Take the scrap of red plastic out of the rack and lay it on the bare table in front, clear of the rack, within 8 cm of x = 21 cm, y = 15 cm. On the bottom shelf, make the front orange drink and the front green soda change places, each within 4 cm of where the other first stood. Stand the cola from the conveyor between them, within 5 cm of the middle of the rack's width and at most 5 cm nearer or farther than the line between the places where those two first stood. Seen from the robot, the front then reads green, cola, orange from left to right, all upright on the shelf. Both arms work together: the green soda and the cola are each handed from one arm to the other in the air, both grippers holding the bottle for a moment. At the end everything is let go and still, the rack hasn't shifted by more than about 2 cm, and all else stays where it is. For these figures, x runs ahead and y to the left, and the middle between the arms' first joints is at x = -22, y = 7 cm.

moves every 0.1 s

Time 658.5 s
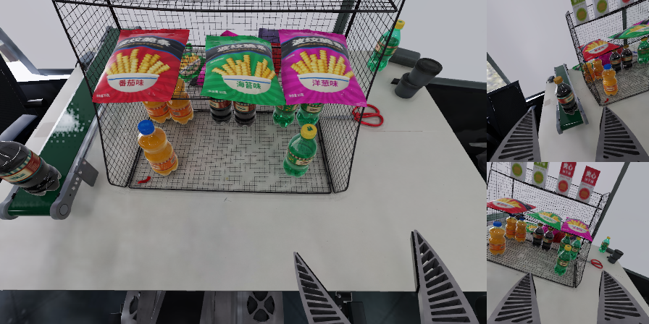C558 R533570265500537593595470512119e509533103 L404569264502537593595529486119e350508125

R500505507501500502500 L508509507501500498484
R500511514503500503500 L517517514501501496484
R500516522505501504492 L525521525504501494477
R501518527506501505492 L530526530505501492484
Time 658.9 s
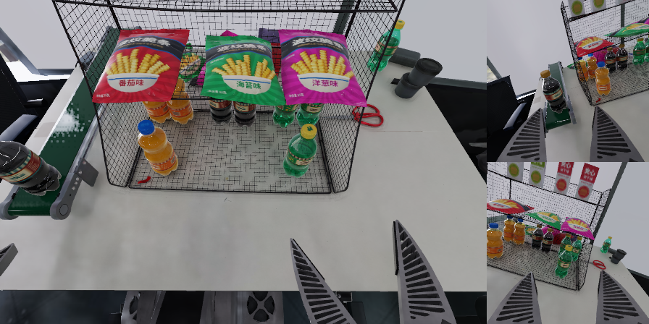C558 R533574269499534594596473511115e509538106 L411579267505538593596523486092e349517132

R501520531506501507487e507532525 L530523535506501493477
R502521533506501507491e509532527 L529522537506501493485
R501521534507501506500 L529521538506501493478
R502520534507501506500 L529522537506500492484
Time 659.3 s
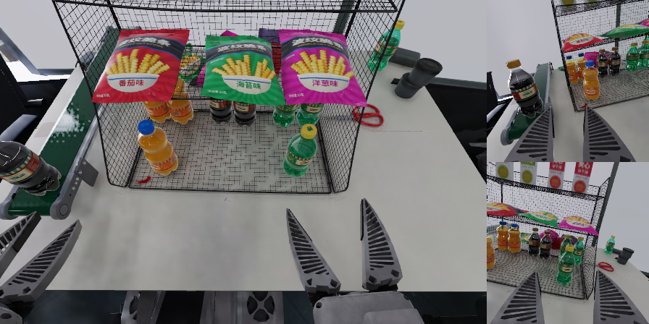C558 R533585283497525597598483507101e511552118 L427594280511532594598512484054e355540146

R502521534507501506500 L528524538506500491477
R502520534507501506500 L526525538505500491484
R502520534507501507500 L522526540504499493484
R503520534507501507500e507521535 L520527543504498494492
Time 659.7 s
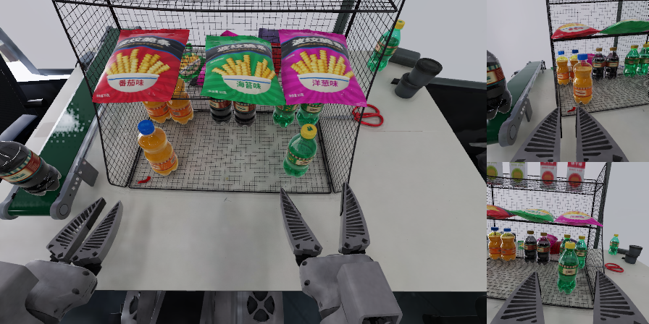C558 R533594296496516599600492505101e511561131 L438608293514526595599502484026e367556155

R503519531507501506500e507519534 L515526545503497496500
R501517529506501505500 L511524545502496499500
R500512524505501505500 L507517537502497500500
R500509519504501504500 L505511530502498499500
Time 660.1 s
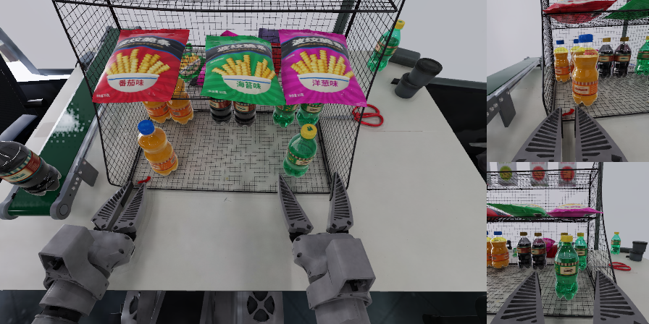C558 R534602306497508600600499503101e512566143 L441619308511525596599501489024e378565166

R500504511 L503504517
R500500505 L502498506
L502497501
L502498501
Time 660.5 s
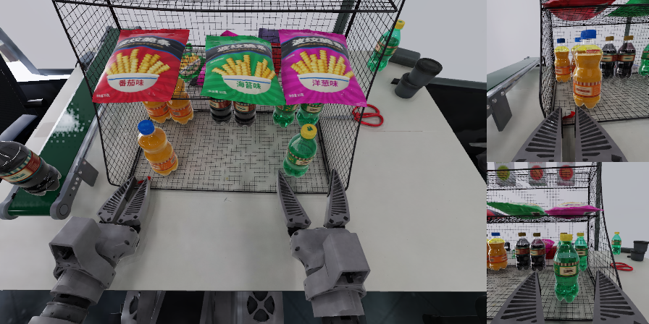C558 R534602308497507600600500503101e512567146 L441619311510524597599500489024e380566169

L502498501
L502498501
L502499500
hold
hold
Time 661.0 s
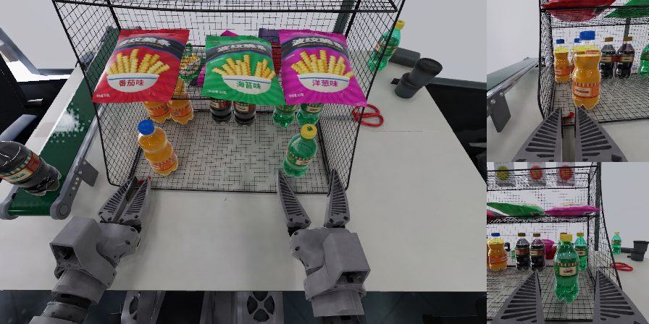C558 R534602308497507600600500503101e512567146 L442619311510524597599500489024e381566169

hold
hold
L502501505500500500476
L505503510500500500476
L503504507500500500496
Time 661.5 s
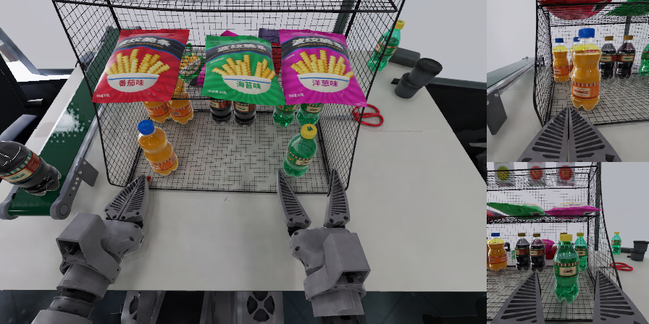C558 R534602308497507600600500503101e512567146 L443620313510524597599500489000e382566170

L501505503
L500504500
hold
L504501498
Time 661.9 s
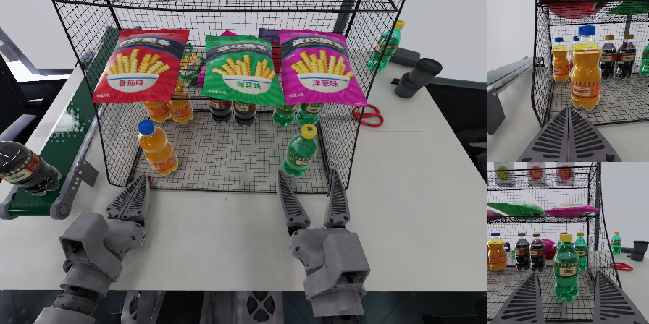C558 R534602308497507600600500503101e512567146 L443621313511523597599500489000e383567171

L508501496
L509502495
L509502494
L505498495
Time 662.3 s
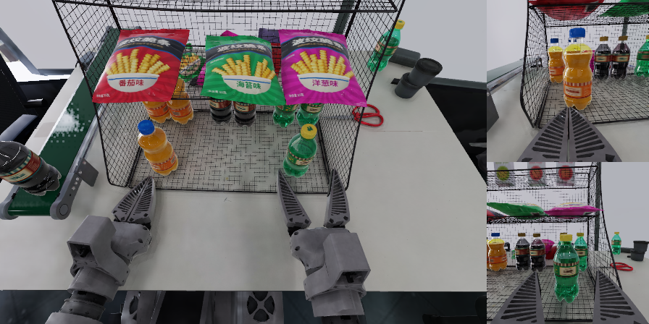C558 R534602308497507600600500503101e512567146 L447620312511523597599500489000e384567171

L501495496
L498498496499505501524
L496502497499510501524
L494504497499513501516
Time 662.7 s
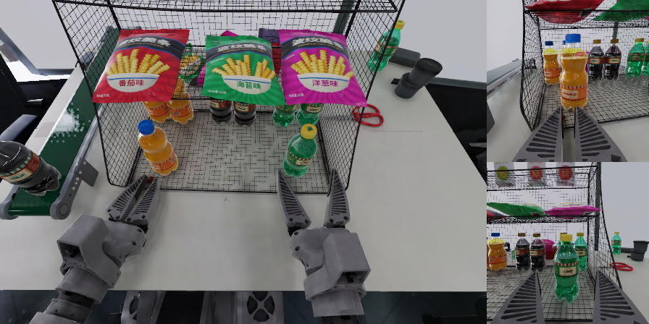C558 R534602308497507600600500503101e512567146 L448618311520523595598500479022e379565170

L494503496499514501500
L494501497500512501500
L495501498500509500500
L496501499500504500500
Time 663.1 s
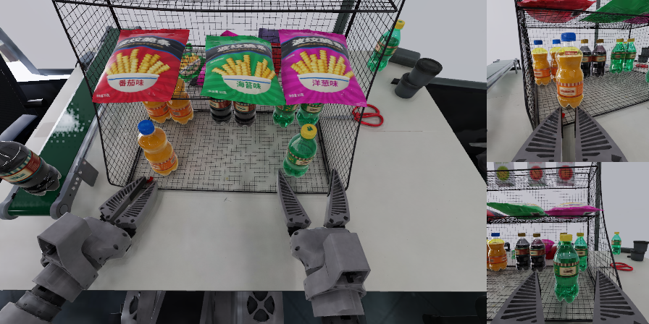C558 R534602308497507600600500503101e512567146 L447619310535523591593500464024e371560171

L496500501
L498500501
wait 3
L496500501499494500500
L494500502499489500500
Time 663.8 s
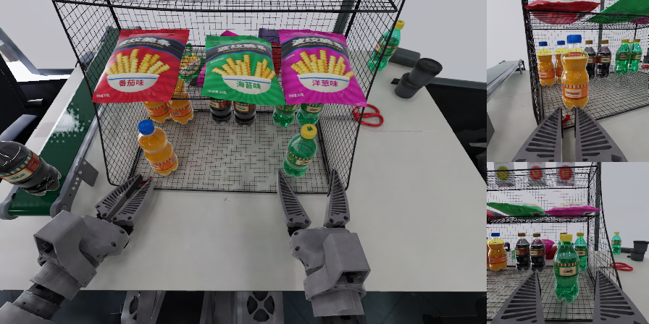C558 R534602308497507600600500503101e512567146 L445618311530523593595500470024e371561171

L498503500499489500500
L499504500499489500500
L500503500499494500500
L502503498
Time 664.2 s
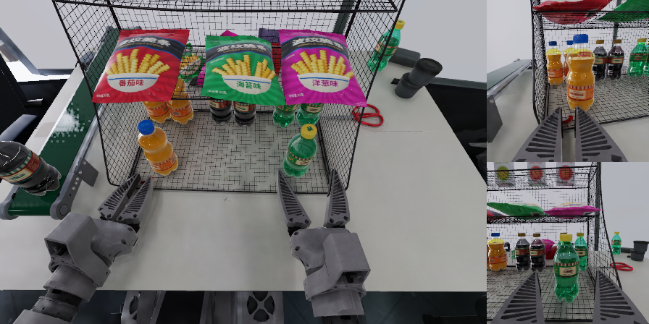C558 R534602308497507600600500503101e512567146 L444618312519523595598500481024e377564169

L501504498
L501503498
L500503499
L500503499
L500502499
hold
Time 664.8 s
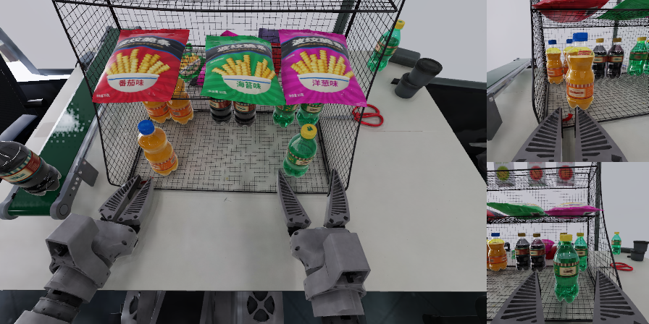C558 R534602308497507600600500503101e512568147 L444619311519524595598500480024e377564169

hold
hold
R499500513 L501504505500503500500
R499499526 L502507511500506500500
R498499536 L499504510501503500500
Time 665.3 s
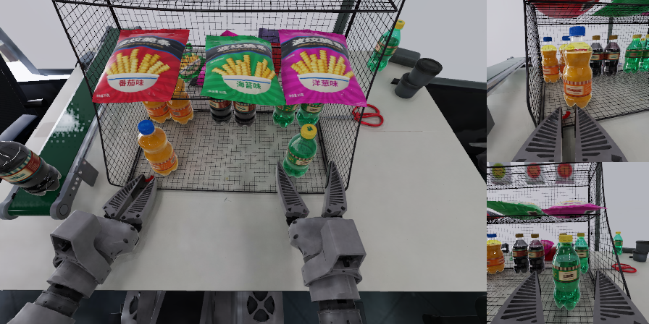C558 R534602314497507600600501503101e512569152 L445621313523524594597500476024e376564171

R498499540 L497503506
R498498535 L499502502
R499497528
R499499515500499499460 L500502500500500500476
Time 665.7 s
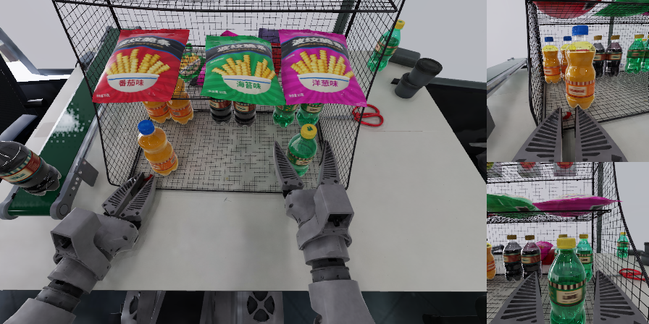C558 R533601326497507600600501503091e513571162 L445621314523523594597500476015e377564172

R499500505500499499460 L500502500500500500476
R499501501499500499479 L500502499500500500495
R499501500499500499492 L500502499
R499502500500500499493 L500502499
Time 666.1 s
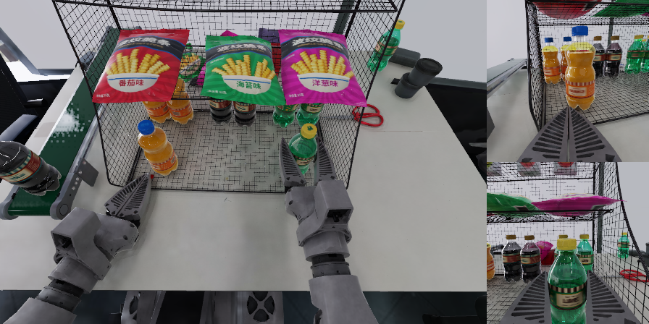C558 R533601327497507600600500503068e513571163 L445621314523523594597500476000e377564172

R500501500500500500493 L500502499
R500501500 L500502499
hold
hold
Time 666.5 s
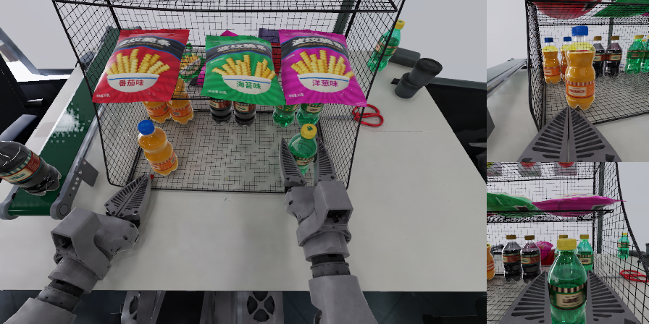C558 R533601327497507600600500503068e513571163 L445621314523523594597500476000e377564172

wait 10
L500501499499500500524
L500501498499500500524
L498496492499502500516
L496490488500504500500
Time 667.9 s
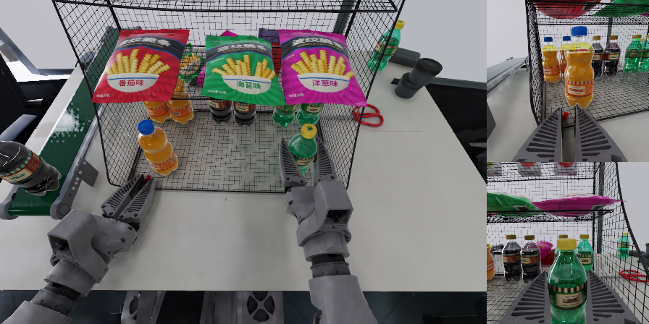C558 R533601327497507600600500503068e513571163 L445621313524524594597500475023e376563171

L497492492500503500500
L499496497
L500497500
L500497501
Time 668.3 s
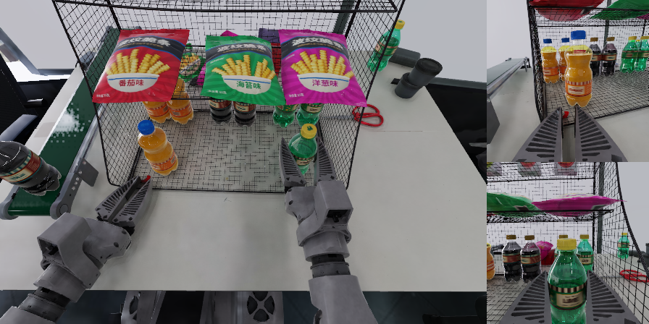C558 R533601327497507600600500503068e513571163 L444619311527524593596500473023e373562170

L501497501
L501497501
L500498501
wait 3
L498502508501492500500
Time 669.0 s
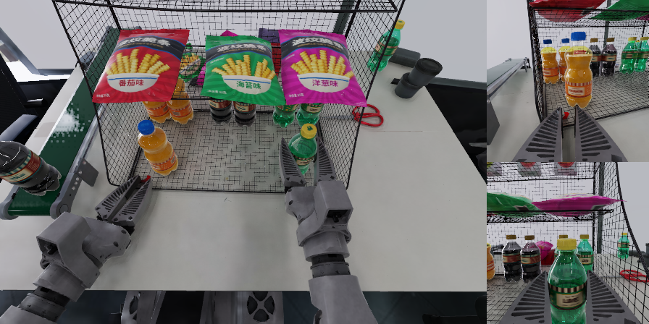C558 R533601327497507600600500503068e513571163 L443619311525524594597500475023e374562170

L496505515501484500500
L501505511500489499500
L502504506500497499500
L501503502
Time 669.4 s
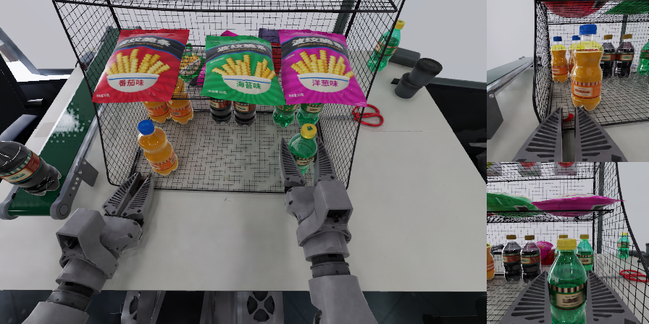C558 R533601327497507600600500503068e513571163 L443621315514523596599500486023e381566171

hold
L500501500500500500477
L500501500500500500477
L500501500500500500495
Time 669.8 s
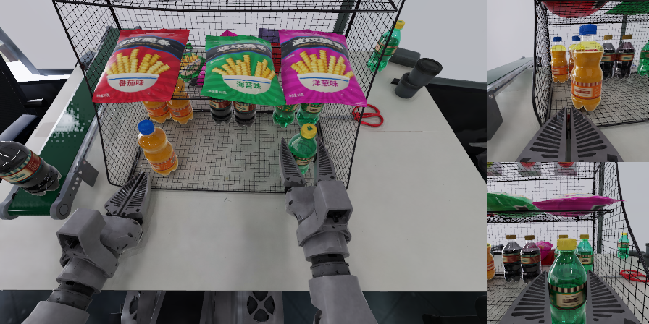C558 R533601327497507600600500503068e513571163 L443621315514523596599500486005e381566172

L500502499
hold
hold
hold
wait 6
